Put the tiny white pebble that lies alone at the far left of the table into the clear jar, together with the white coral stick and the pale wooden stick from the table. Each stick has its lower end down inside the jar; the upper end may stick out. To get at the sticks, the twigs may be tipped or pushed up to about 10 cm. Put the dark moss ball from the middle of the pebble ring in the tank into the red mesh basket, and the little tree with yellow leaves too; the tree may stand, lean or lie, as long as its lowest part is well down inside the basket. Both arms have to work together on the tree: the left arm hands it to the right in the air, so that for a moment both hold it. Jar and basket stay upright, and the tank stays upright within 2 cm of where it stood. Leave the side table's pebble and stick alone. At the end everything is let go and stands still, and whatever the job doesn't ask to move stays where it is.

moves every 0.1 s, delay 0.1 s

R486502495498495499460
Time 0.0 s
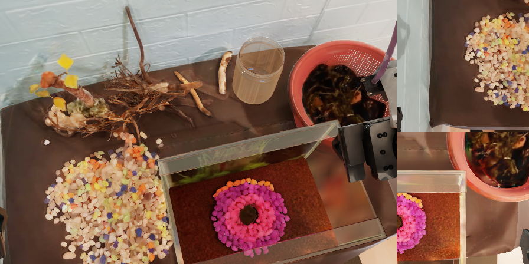C568 R558617298491590543597499524090 L424617268490589544597500522090

R472505489496489499460
R464506485494486498470
R462509482492486498490
R462510481491487497495
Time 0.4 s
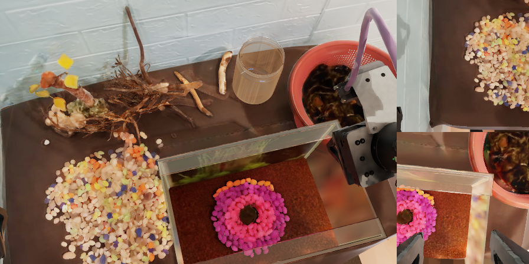C568 R549617296486591540593498536044 L424617268490589544597500522090

R464509482491488497500
R464507481491487497500
R464505481492487498500
R466503482493488498500
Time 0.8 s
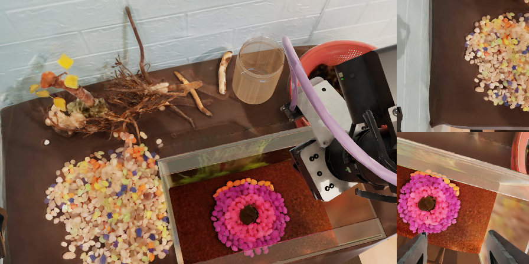C568 R536621291483594529586500551042 L424617268490589544597500522090

R469508483494485498500
R470512484495482498500
R476518486496478498500
R479524487497475498500
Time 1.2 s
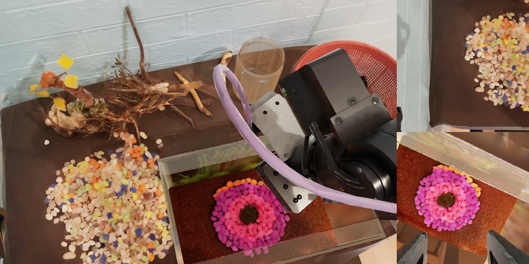C568 R526624287481596522577501564042 L424617268490589544597500522090

R486528491499473499500
R488528494501471500500
R492528497503470501500
R494525498505469503500
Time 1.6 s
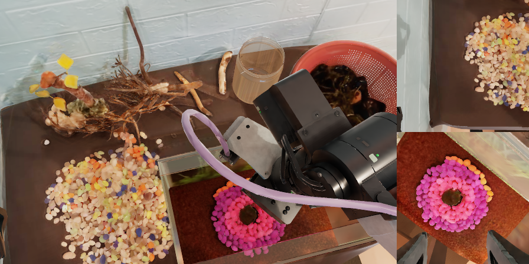C568 R523634285480597514559500580042 L424617268490589544597500522090

R496524499506469504500
R498522499507469505500
R497522500507469505500
R497523500507469505500
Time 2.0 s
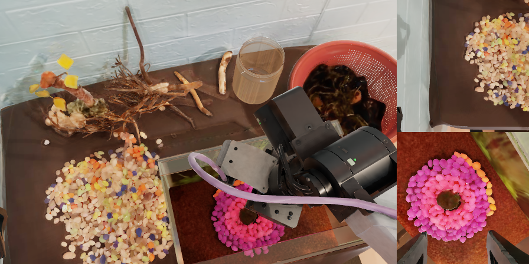C568 R523645284477597510535498594042 L424617268490589544597500522090

R497527499506470504500
R497528498506472504500
R496519498505479504500
R495516498503488504500
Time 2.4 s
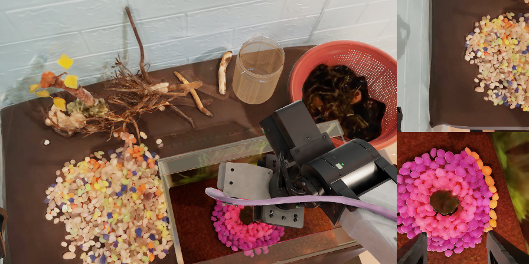C568 R525655284475596508511495599042 L424617268490589544597500522090

R495514498502496504500
R497516496500500503500
R497510495
R497506496498509502500
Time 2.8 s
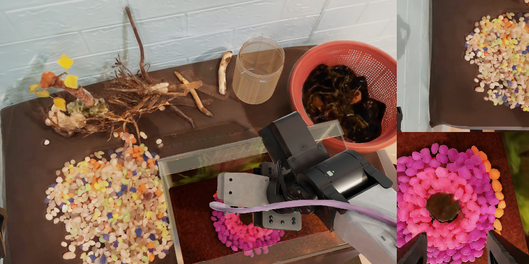C568 R525662283474596508505493600042 L424617268490589544597500522090

R497505495497515502500
R498504494497515501500
R499504493496517500500
R499503493496520500500
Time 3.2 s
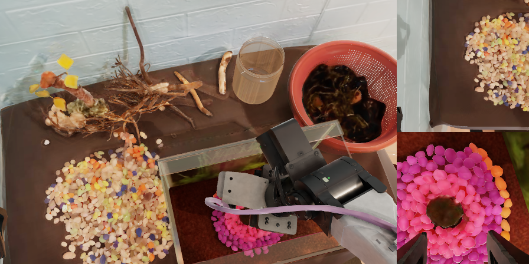C568 R524664283474596509517495598042 L424617268490589544597500522090

R500503494497517500500
R500504493496519499500
R500504494496521499500
R500503494497518499500
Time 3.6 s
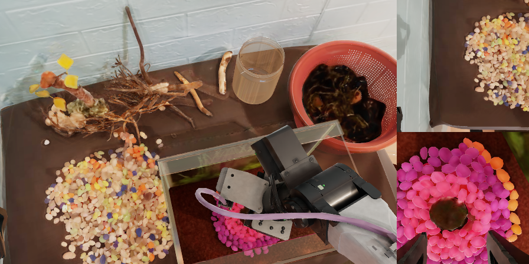C568 R524666282476597511533497594042 L424617268490589544597500522090

R501501495498513499500
R501499496499507500500
R501498497499504500500
R500498496
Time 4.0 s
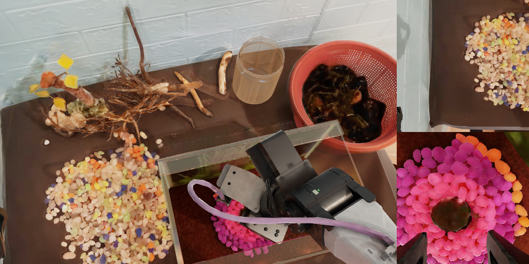C568 R524667282479597512544499590042 L424617268490589544597500522090

R500498496
R500498496
R500498496
R500498496
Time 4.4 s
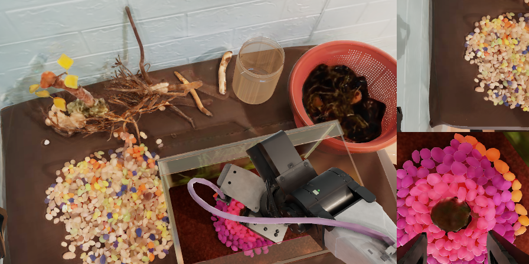C568 R524667282479597512546499589042 L424617268490589544597500522090

R500498496
R500498496
R501498496
R501499497
R501500498
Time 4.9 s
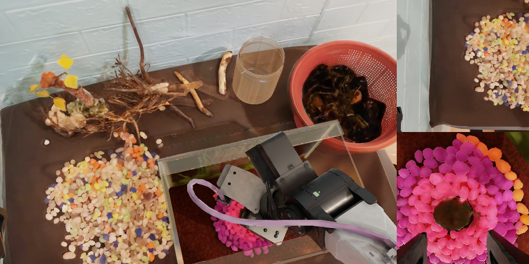C568 R524666281479597512546499589042 L424617268490589544597500522090

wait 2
R499506498
R499511498
R498516498
R497518500499500499500
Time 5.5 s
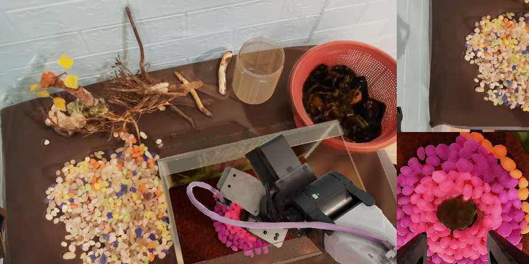C568 R524668280479597511546500589042 L424617268490589544597500522090

R496513503
R496513504
R498513503
R498513502
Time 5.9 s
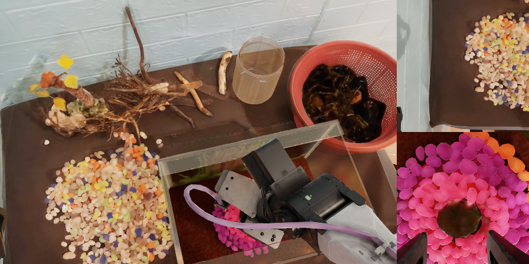C568 R524671280479597511545500589042 L424617268490589544597500522090

R499513501
R498513502
R499511502
R499511502
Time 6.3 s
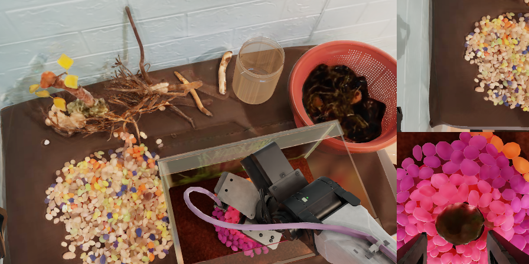C568 R524673280480597511546500589042 L424617268490589544597500522090

R499512502
R499511501
R499509501
R499506501
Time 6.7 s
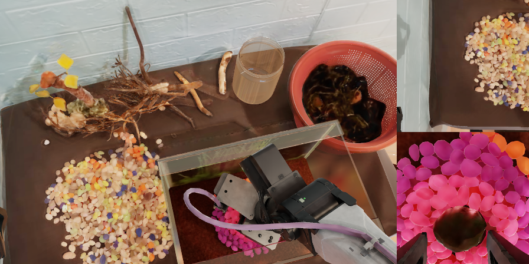C568 R523675280479597511546500589042 L424617268490589544597500522090

R499505501
R500505501
R500506501
R500505501
R500506501
R500506500
R500506500
R500506500
R500506500
R501505500
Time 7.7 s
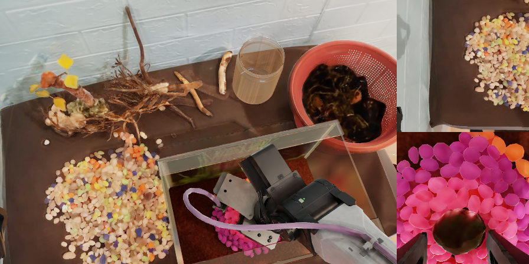C568 R523675280479597511546499589042 L424617268490589544597500522090

R501505500
R500503500
R500502501
hold
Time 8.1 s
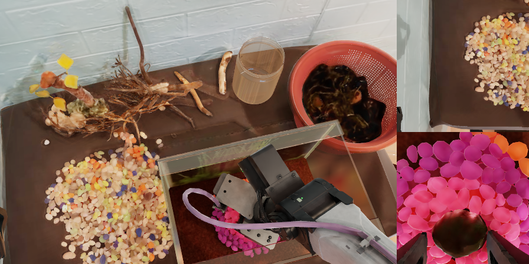C568 R523676280480597511546500589042 L424617268490589544597500522090

hold
R500502500500500500495
R500503500500500500495
R501504500500500500495
R500505500500500500495
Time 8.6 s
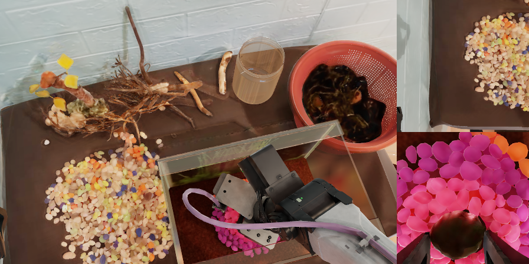C568 R523677280480597511546500589037 L424617268490589544597500522090

R500505500499500500495
R500506500499500499495
R501506500499500499495
R502507500499500499495
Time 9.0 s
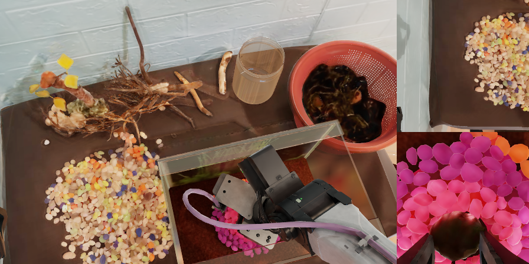C568 R523677280479597511546500589030 L424617268490589544597500522090

R502507500499500499495
R503507500499500498495
R504507499499500498495
R504507499499500498495
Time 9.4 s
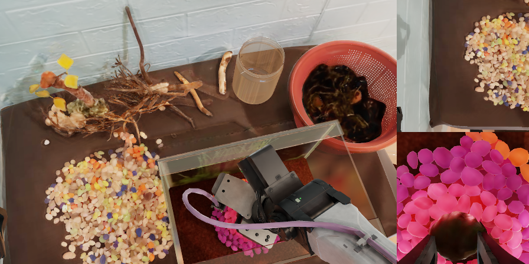C568 R522677281478597511545500589027 L424617268490589544597500522090

R504507498499500498509
R504507498
R504507498
R504507498
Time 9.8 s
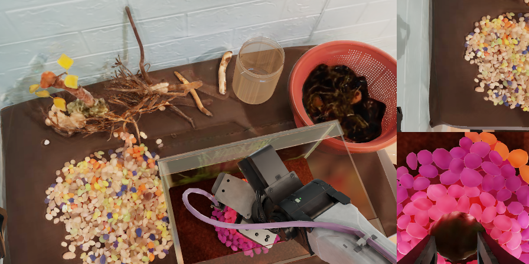C568 R522677281478597512545500589027 L424617268490589544597500522090

R504507498
R504507498
R504507498
R504507498
R504507497
R504507497
R505507497
R505499496 L500500500500500500460
R505492496 L500500500500500500460
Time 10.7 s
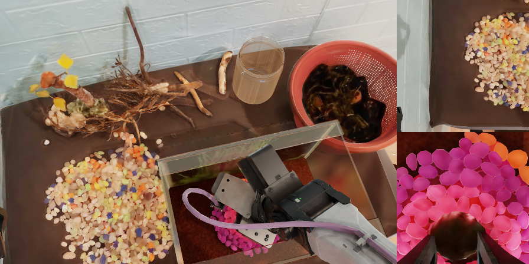C568 R522677281477597512545500589027 L424617268490589544597500522080

R504483498500496498500 L500500500500500500460
R501475501503492498500 L500500500500500500475
R497467505508486499500 L500500500500500500485
R493463509512481500500
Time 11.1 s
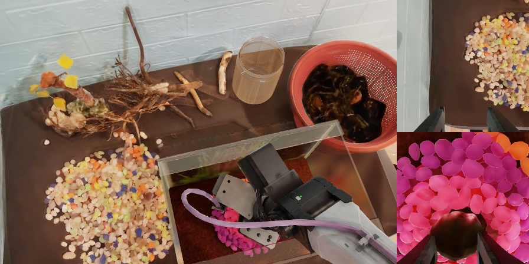C568 R523675280480597511543499590027 L424617268490589544597500522028

R491464510514477500500
R491466511515475500500
R491468511515474500500
R491467511515473500500
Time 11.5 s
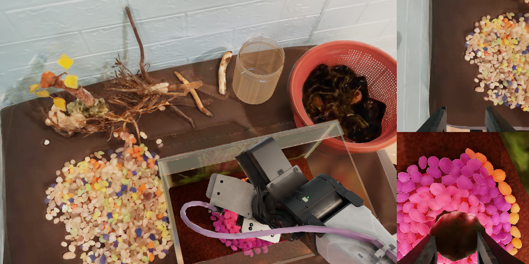C568 R521668283478596517525488596027 L424617268490589544597500522026

R490459512516474501500
R490453512516474501500
R493446509512484503500
R497443505507493504500
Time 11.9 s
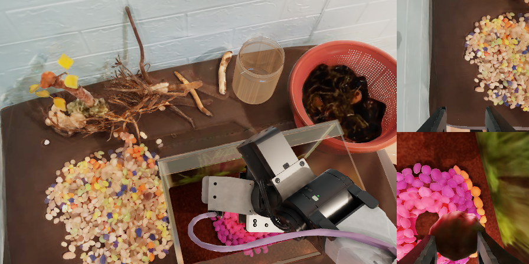C568 R519658287474594524502476597027 L424617268490589544597500522026

R501454500503498504500
R506459495497506505500
R509463490492513506500
R510460490490519507500
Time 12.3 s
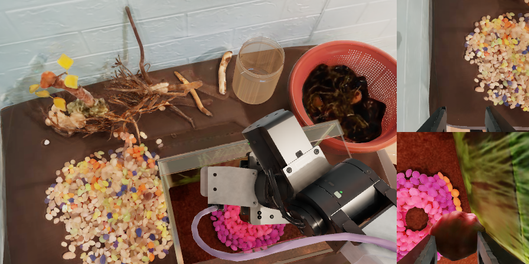C568 R518646288472592527502472596027 L424617268490589544597500522026

R509459489489522508500
R511461487487524508500
R512463486486525508500
R514465488486526508500
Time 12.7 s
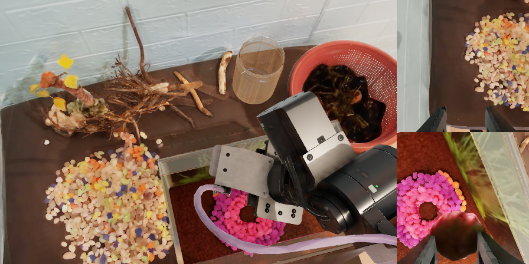C568 R521635287472592526523480595027 L424617268490589544597500522026

R515468490486526507500
R523470496487527505500
R529471501488527502500
R535479509493522499500
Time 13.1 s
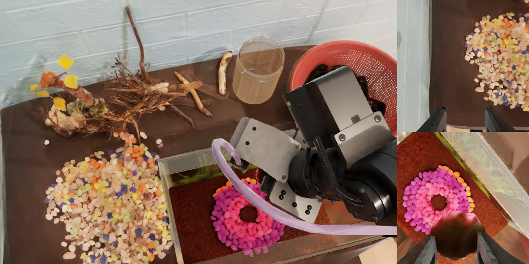C568 R526625287474594524548491587027 L424617268490589544597500522026

R537488513496517495500
R540494516499512492500
R529494512500508493500
R529493516503505493500 L498511510500499500500
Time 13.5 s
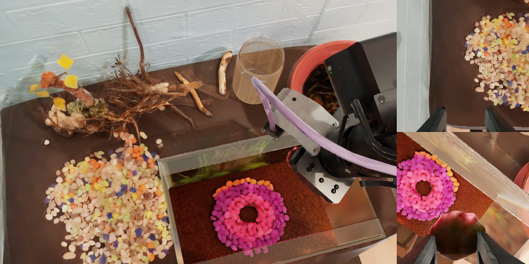C568 R537623292483596523564493576027 L424617268490589544597500522026

R532493519504504491500 L495521519501498499500
R538494524505505490500 L492531527501497499500
R531494520505504491500 L493523525502497499500
R530493520505503491500 L493521528503497500500
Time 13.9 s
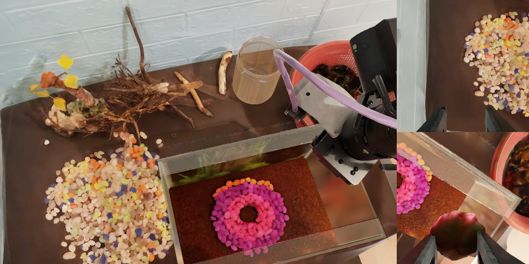C568 R547623298493597525569487571027 L423624272491590542597499524026

R532491524506503491500 L492520530504496501500
R537491529507504489500 L491527533504496501500
R531492524507503491500 L492522526503496500500
R530492523507503491500 L492521527504496501500
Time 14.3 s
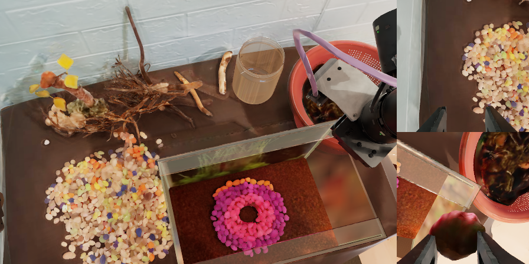C568 R557624304503596526571480567027 L422633279491590542597498526026

R533491526507504490500 L491521530505496501500
R539491531508505489500 L492528533504496500500
R531492525507504491500 L493523527503497500500
R531492525507503490500 L493522527503496500500
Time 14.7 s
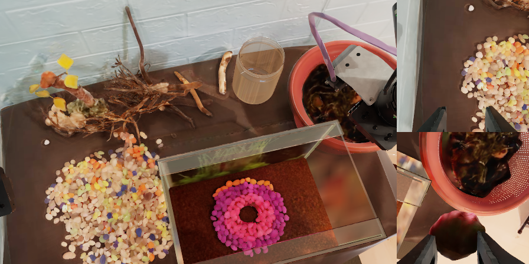C568 R566625310513595528573472563027 L420641287490590543596497529026

R533491527507504490500 L492521529504496501500
R539491532507505489500 L491528533503496501500
R533492526506505491500 L494524525502497500500
R528500525504505492500 L493523526503496500500
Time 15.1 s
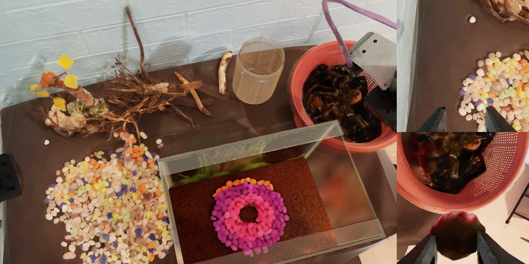C568 R576626317522593530573464558027 L418649294490590543595496531026

R525507525502506493500 L493523528504496501500
R528514530500507494500 L492529532503496500500
R523509524501506495500 L495524524502497500500
R518513520499506498500 L495521523502497500500
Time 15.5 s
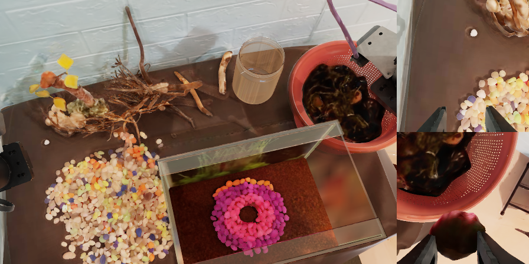C568 R582632324529592525574462555027 L416658302489589544594495533026

R512517517498507500500 L495518525504497501500
R510525519496509502500 L494523529503497501500
R509521515497508502500 L495518525503497501500
R508523514496508503500 L495514525503498502500
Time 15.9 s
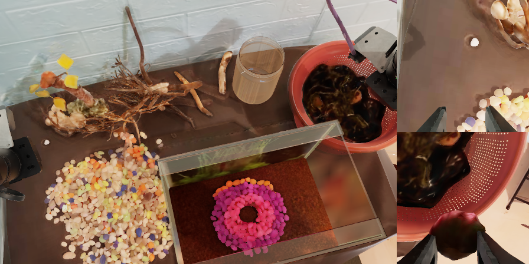C568 R585641329530594517577465554027 L416667307490590543593494535026

R507522514496508504500 L494511526504498503500
R507528517495509505500 L494514529504498503500
R505523511495508504500 L496513523503498502500
R504526508495507504500 L497515521501499503500
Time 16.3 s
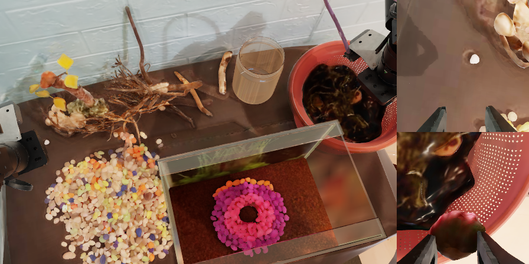C568 R587651334529595510581470550027 L415673313488589543593495536026

R503525507495507505500 L497516523501500504500
R504524509495507505500 L497516524501500504500
R504526507496506504500 L499512517501500503500
R503523503497505504500 L499504510501500503500
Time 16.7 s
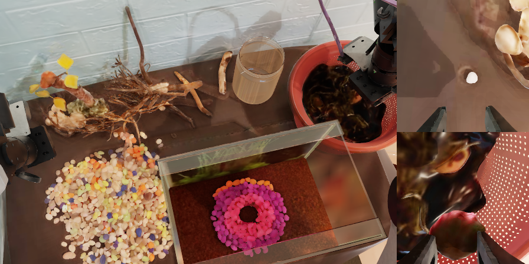C568 R588661337527596502584475548027 L415679317487590542593497536026

R502517501498504503500 L498497508502499503500
R502514502499503503500 L498496508502499502500
R502515500499503502500 L499496507
R502514499499502502500 L499496507
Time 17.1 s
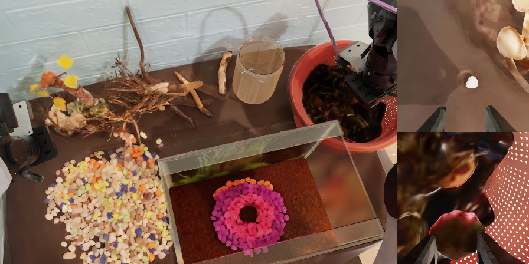C568 R588666338525597500586477546027 L414680318486590542593498536026

R502513499 L499497506
R503511500 L499497506
R503512500 L499497506
R502512499 L500498506
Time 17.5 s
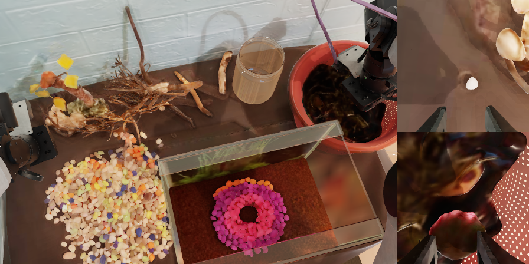C568 R588670338525597500586478546027 L414680318486589542593498536026

R502511499 L500498506
R503508499 L500497506
R503505500 L499498506
R502504499 L500498506
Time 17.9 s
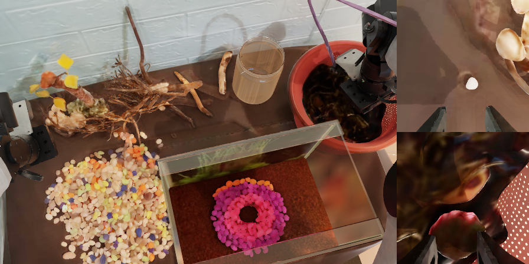C568 R588672338525597500586478546027 L414680318486589542593498536026

R502503499 L500498506
R502503498 L499498506
R502503498 L499498506
R502503498 L500498506
R502502498 L500498506
R502503498 L500498506
R502503498 L500498506
R502502498 L500498506
R502502498 L499498505
R502502498 L499500503
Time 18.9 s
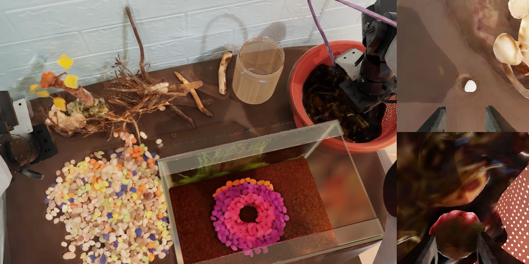C568 R588672338525597500586477546027 L414679319485589543593498536026

R502502498
R502502498
R502502498
R502500498
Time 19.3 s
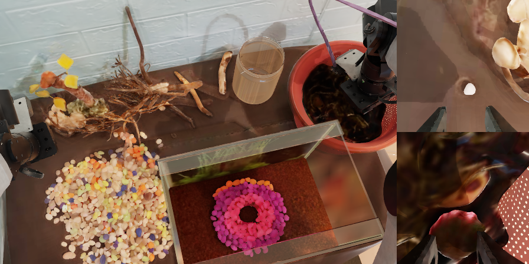C568 R589673338524597499587478545027 L414679320485589543593498536026

hold
R500498499
R499498499
R500498499
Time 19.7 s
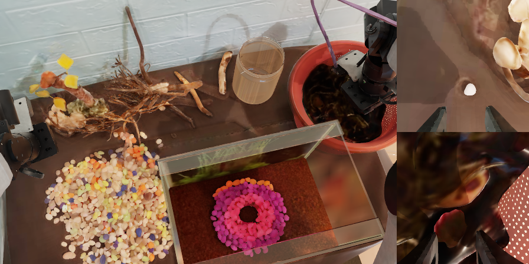C568 R589673338524597499587479545026 L414679320485589543593498536026

hold
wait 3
R500498500500500500516
R500498501500500500516
R500498501501500500509
